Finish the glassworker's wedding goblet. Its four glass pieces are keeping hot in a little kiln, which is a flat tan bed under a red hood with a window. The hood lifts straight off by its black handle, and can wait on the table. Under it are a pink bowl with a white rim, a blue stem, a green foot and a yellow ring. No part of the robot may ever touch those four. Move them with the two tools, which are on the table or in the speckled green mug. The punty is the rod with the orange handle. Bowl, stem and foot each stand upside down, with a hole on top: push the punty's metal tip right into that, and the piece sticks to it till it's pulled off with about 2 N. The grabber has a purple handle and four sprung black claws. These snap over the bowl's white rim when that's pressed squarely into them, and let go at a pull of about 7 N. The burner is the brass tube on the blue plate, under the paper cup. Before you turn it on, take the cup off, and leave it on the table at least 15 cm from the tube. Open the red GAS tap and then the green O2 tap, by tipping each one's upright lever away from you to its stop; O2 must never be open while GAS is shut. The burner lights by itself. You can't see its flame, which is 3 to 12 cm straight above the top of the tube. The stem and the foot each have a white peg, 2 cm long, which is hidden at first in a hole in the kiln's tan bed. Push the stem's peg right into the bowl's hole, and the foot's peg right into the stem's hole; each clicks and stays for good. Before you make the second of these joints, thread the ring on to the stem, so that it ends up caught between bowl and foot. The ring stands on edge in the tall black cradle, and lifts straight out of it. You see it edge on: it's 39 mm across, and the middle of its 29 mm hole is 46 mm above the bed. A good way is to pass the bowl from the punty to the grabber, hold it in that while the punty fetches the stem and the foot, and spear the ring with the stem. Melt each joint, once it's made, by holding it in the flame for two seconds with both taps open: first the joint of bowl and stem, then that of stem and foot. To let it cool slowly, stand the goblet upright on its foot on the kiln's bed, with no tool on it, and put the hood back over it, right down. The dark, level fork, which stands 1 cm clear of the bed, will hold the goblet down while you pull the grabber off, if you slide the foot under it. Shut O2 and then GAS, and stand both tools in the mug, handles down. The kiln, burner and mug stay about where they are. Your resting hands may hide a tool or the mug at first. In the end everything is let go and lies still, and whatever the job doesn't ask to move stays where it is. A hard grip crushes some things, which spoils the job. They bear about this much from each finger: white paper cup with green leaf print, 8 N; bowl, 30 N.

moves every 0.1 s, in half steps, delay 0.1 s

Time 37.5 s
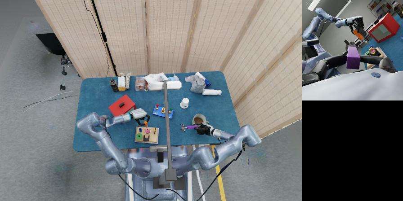C562 R576803351402479508490572569019e626718309 L488796358547573450573500568019e424699327

R488518495484510529490
R486524493482510531490
R486522497485510527490
R488518497489506521490
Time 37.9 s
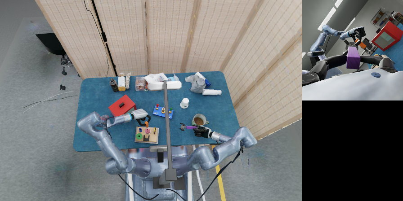C562 R574807351409463519481577561019e627728310 L489797357547572449573500568019e424699328

R492512500491506518490
R494512500491506516490
R494512502491506516490
R494514502493504516490
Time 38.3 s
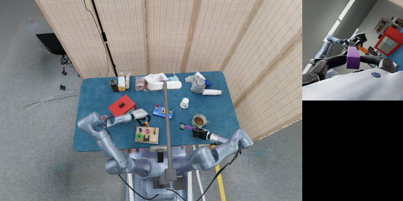C562 R573810352415454526475578557019e626736310 L489797357547572449573500568019e424700328

R494510500495504514490
R494504498498502508490
R496500498
hold
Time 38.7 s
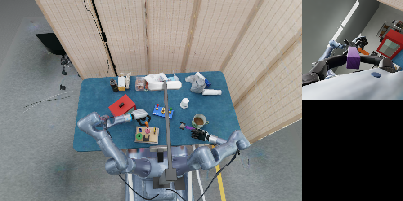C562 R573811352419449529471578555019e625742310 L489797357547572449573500568019e425700328

hold
L500514500
L500528502498500502490
L498532502
L498530504
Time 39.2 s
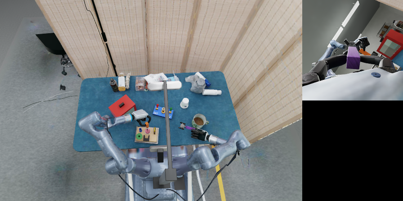C562 R573811352419449529470578555019e625742310 L489800357547572449573501568019e425702330

L498524502
L498520502
L498518502
L498518502
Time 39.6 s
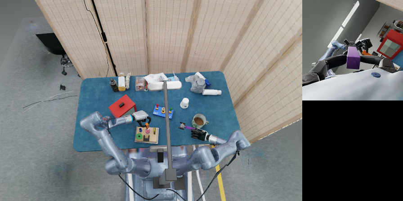C562 R573811352419449529470578555019e625742310 L489805357546572448573502568019e424707332

L498518502
L498520502
L498512502
L496506502
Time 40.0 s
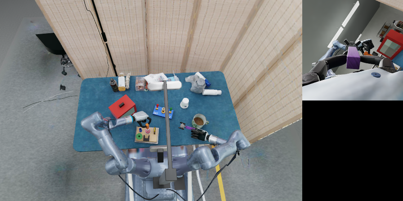C562 R573811352419449529470578555019e625742310 L490808358547572448573501568019e424710333

L494506500
L494506500
L494494500
L494482500
L496470502
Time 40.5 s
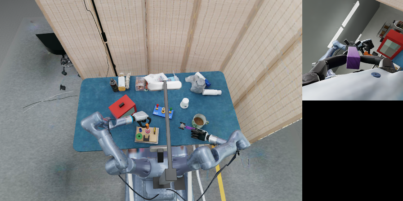C562 R573811352419449529470578555019e625742310 L489807358547572448573501568019e424709332

L500464502
L500450500
L500436500
L508436504497500488490
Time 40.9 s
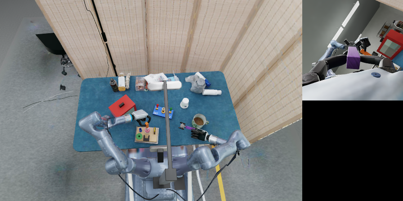C562 R573811352419449529470578555019e625742310 L489799358547571448573502569019e424702330

L512444507491498475490
L516460507490494469490
L520476507490492467490
L528484504490490463490
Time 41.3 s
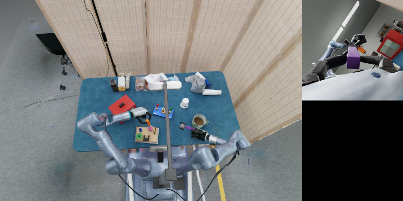C562 R573811352419449529470578555019e625742310 L492789359560559446570494571019e423702328

L532486504490490463490
L534490502488490463490
L534492502490488463490
L532492502490488465490
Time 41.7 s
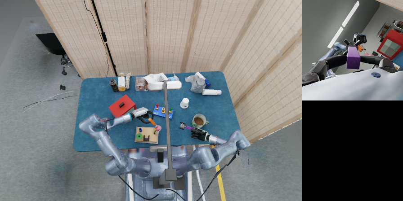C562 R573811352419449529470578555019e625742310 L498787359576537447562483577019e420715331

L532490502490488465490
L532486504490488463490
L530486504490488463490
L528484506490490463490
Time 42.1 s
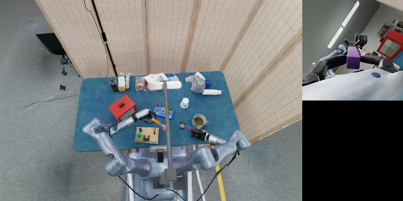C562 R573811352419449529470578555019e625742310 L505786360587513452550476583019e419731332

L526486505488490463490
L528488506490490463490
L528488504490488463490
L526494501493492476490
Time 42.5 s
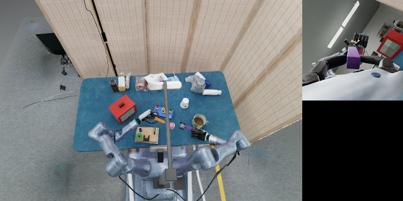C562 R573811352419449529470578555019e625742310 L511784361590487458537472588019e421746330

L522500499497496488490
L516500501498498492490
L514500501498498492490
L512500503498498494490
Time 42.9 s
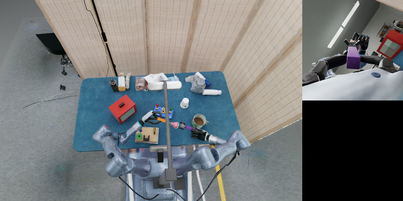C562 R573811352419449529470578555019e625742310 L516784360589478461532471590019e424754329

L512500501498498494490
L512502501500498494490
L508500500
hold
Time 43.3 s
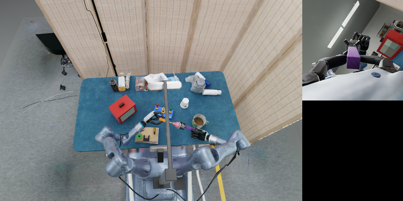C562 R573811352419449529470578555019e625742310 L518785360589475462530471591019e427758328

L498496502
L498496502
L498496502
hold
hold
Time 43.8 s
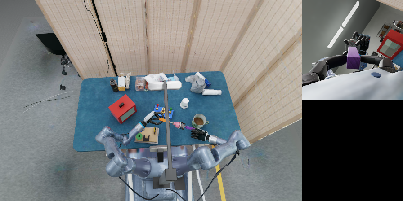C562 R573811352419449529470578555019e625742310 L519785360589474462530470591019e427758328

hold
L510502499500496500490
L520506495
L523506491
L518508495
L516508497
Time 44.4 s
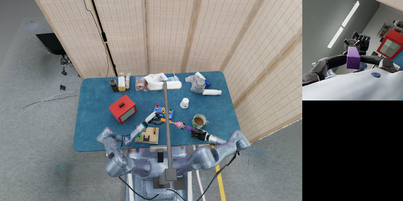C562 R573811352419449529470578555019e625742310 L522786360590474464528470591019e429761328

L518508497
L518508497
L518510497
L518510495
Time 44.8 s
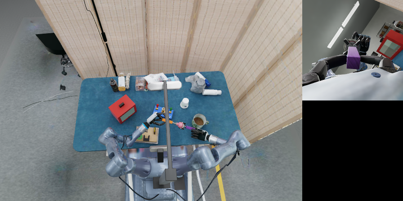C562 R573811352419449530471578555019e625742310 L524787360590473464527470591019e431762328

L520512493
R496498500 L514508495
L506504496
R496496500 L506502496
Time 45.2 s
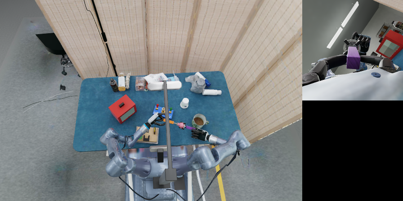C562 R573812352419449530471578555019e625742310 L526788360590474465527470591019e432764327

R496496500 L506502496
R496498500 L498498496
R496498498 L490494497
L480490499
L474490503
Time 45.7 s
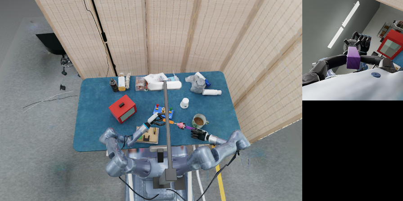C562 R572811351420448529470578555019e625742310 L525787359589474464528470591019e431762328

R506504504 L482492503
R506504502 L484492503
L484492501
L484494499
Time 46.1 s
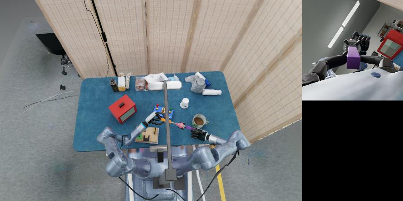C562 R572811352419449529470578555019e625742310 L521785360590474464528470591019e428760328

L488494497
L488494497
L488492499
L488494499
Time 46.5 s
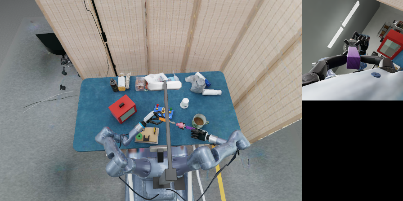C562 R573811352419449529470578555019e625742310 L518784361590474464528470591019e426758328

L492496498
L498500496
L502500496
L502500496
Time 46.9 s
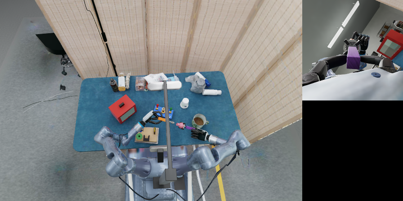C562 R573811352419449529470578555019e625742310 L517783361590474464528470591019e425756328

L502500496
L502500496
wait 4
L476508499505502516490
L454514500508506532490
L442514505508506538490
L444512503510506539490
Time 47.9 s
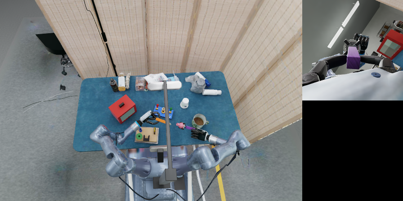C562 R573811352419449529470578555019e625742310 L511785360591488461535472590019e420748329

L444514501510506539490
L444514501510506539490
L444514499510506539490
L442514501510508539490
